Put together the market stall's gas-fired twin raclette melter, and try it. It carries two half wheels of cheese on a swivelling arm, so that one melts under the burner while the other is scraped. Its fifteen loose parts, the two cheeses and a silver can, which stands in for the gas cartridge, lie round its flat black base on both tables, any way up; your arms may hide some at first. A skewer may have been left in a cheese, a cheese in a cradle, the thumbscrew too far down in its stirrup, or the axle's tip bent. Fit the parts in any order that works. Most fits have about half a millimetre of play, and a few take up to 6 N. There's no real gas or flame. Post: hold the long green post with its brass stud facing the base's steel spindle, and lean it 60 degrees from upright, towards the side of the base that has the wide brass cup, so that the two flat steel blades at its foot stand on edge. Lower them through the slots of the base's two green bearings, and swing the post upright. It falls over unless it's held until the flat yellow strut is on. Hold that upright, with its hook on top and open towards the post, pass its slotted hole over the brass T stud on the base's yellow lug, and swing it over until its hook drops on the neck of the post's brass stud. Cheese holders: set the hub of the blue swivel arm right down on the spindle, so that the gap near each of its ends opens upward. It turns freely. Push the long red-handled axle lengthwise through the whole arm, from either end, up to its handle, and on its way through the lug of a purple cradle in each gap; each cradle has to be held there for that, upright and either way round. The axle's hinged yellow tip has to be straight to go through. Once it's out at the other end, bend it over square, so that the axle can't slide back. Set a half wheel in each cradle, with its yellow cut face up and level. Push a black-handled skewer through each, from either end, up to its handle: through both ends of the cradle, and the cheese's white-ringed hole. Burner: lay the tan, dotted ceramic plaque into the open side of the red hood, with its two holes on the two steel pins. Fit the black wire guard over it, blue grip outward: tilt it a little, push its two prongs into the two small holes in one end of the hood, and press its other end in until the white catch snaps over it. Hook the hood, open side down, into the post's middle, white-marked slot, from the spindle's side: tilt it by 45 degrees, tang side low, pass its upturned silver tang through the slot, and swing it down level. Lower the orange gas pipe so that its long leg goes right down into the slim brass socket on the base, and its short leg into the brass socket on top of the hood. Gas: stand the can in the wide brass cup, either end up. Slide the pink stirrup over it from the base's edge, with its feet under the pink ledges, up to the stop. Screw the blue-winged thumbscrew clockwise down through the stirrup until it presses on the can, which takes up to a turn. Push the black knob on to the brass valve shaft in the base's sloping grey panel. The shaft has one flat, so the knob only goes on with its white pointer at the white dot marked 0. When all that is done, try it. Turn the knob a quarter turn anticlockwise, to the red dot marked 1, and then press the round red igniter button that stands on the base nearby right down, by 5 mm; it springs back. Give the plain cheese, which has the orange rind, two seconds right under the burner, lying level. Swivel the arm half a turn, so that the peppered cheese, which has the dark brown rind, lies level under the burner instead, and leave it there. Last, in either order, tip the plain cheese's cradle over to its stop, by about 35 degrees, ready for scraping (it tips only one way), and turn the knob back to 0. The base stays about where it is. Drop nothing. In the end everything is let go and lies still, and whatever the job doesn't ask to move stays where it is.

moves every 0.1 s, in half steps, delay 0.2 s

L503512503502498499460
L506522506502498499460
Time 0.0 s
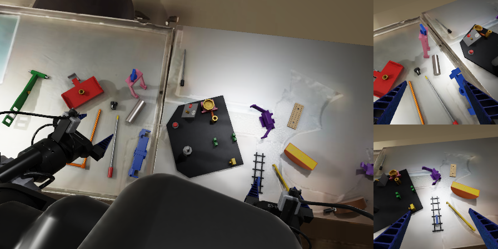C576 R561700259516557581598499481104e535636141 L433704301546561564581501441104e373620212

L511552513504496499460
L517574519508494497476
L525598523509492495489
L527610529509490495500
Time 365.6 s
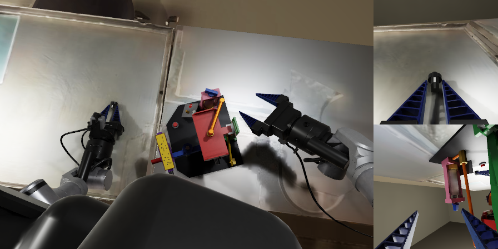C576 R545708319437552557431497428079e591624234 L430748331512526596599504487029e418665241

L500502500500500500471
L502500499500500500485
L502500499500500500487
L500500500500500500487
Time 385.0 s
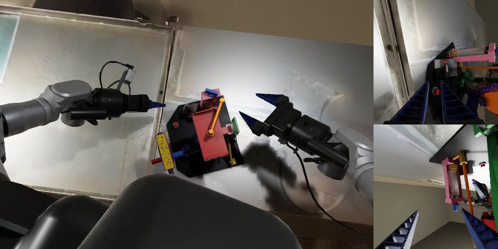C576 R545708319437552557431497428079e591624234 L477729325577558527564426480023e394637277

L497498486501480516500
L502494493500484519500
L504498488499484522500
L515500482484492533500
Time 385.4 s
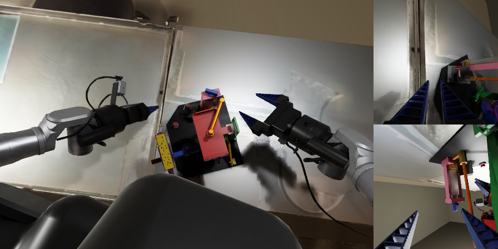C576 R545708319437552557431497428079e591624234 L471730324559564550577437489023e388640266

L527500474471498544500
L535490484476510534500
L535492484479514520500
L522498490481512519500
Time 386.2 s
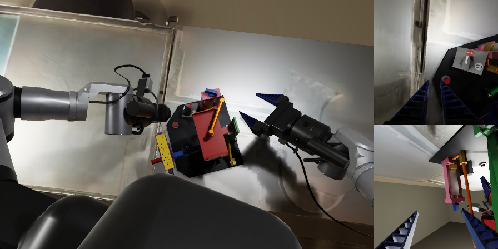C576 R545708319437552557431497428079e591624234 L478731315527593523596472500023e404630290

L522502497479514512500
L528502495476518510500
L533502491472522510500
L525500498479516507500
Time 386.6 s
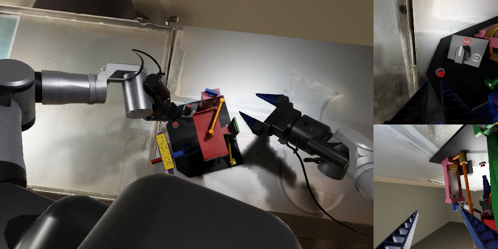C576 R545708319437552557431497428079e591624234 L484731312521598502597480491023e416628296

L515500506489508504500
L506500504
L504500507
L502500506
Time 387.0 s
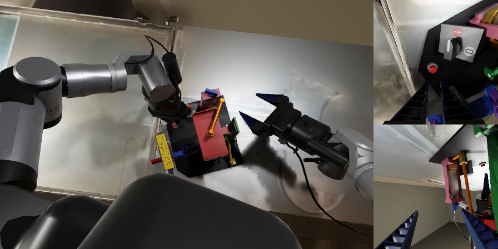C576 R545708319437552557431497428079e591624234 L488732310515598486597482483023e426629298

L503498503
L503498503
L503498503
L503498503
L503498503
L503498503
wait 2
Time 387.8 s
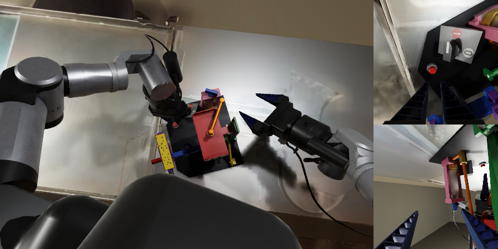C576 R545708319437552557431497428079e591624234 L488732310515598486597482483023e427630298

hold
L500508500500500500477
L500514500500500500477
L499512498500500500491
L497512499
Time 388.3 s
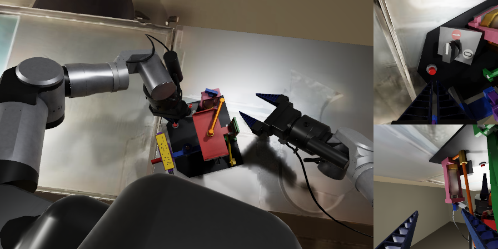C576 R545708319437552557431497428079e591624234 L488732310515598486597482483005e428630298

L498514501
L498516501
L497510499
L497510499
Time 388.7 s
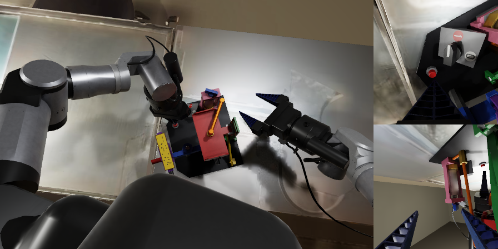C576 R545708319437552557431497428079e591624234 L488734310516598486597482483000e429631297

L497512499
L497512499
L496512499
L496508499
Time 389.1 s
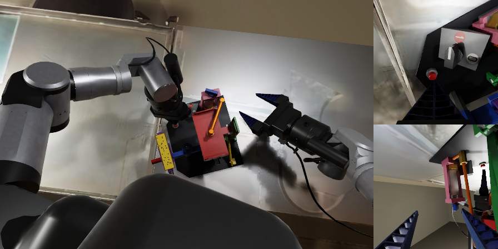C576 R545708319437552557431497428079e591624234 L489736310516598486597482483000e429632296

L497508499
L498510501
L497512499
L497510499
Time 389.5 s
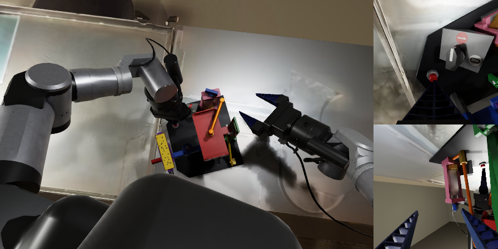C576 R545708319437552557431497428079e591624234 L488737310516598486597482483000e430633296

L497510499
L497508499
L497508499
L497508499
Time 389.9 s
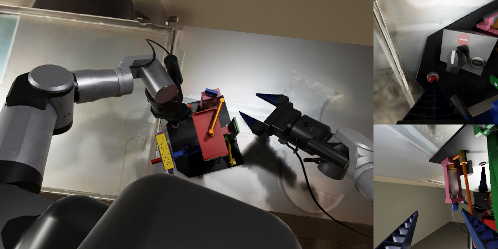C576 R545708319437552557431497428079e591624234 L488739311516598486597482483000e431634296

L497508499
L500500500
hold
hold
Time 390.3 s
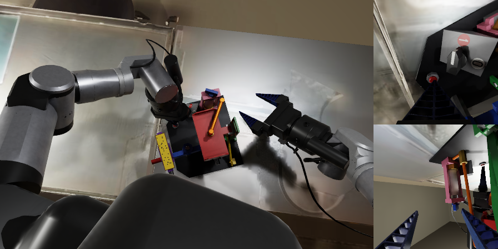C576 R545708319437552557431497428079e591624233 L489739311516598486597482483000e431634296

hold
R505498490499502498500 L500490500500500500540
R511494477499506496500 L499478498500500500540
R524488452500514494500 L497464499500500500530
R529482431501520491500 L501452497500502500510
R536476407500526487500 L504460501
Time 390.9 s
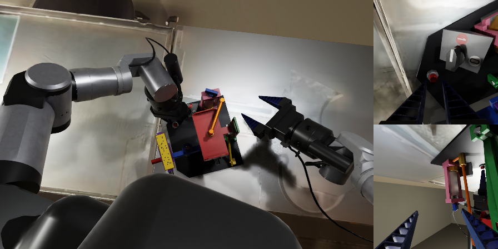C576 R548707316441554560428499430079e595622228 L488736311515598486597482484035e430632296

R542470395501530485500 L504474501
R531474411501524489500 L493480498500498500500
R522478435502518495500 L484480497
R524480447504518494500 L464466493501494502500
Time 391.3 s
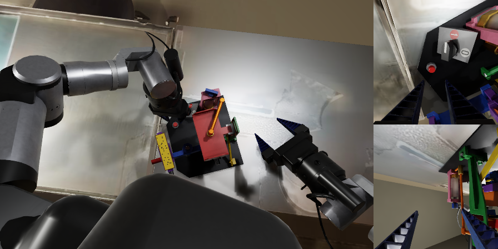C576 R558703298461560570417509445079e604618201 L488729311515598487597483483040e426628298

R529486443501518491500 L446454491501488504500
R527482444501518491500 L433436483503484508500
R528482446502518493500 L426422470503480509500
R530484445502518493500 L445420456503478509500
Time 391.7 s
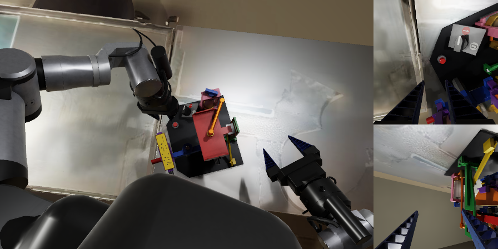C576 R563700286474561575411516456079e600620178 L478721310513599489599486491040e416622299

R530486445501516491500 L465426447505476509500
R535482431502514493500 L502440432505478509500e481482494
R542478418502512493500e459452423 L524450422505478509500e510504503
R536484426501508496500 L547468420504482505500
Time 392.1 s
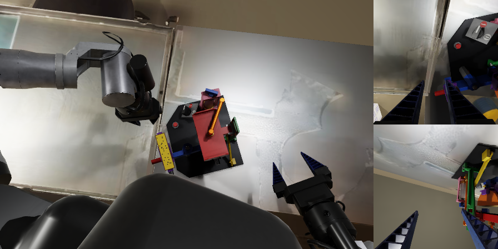C576 R569697276485561578408521466079e591621161 L467707303507600494599493509040e404611297

R528486442 L556480430506486504500
R519490462 L550488443504490505500
R514496474 L541494454501494504500
R507498489 L527498474503496501500
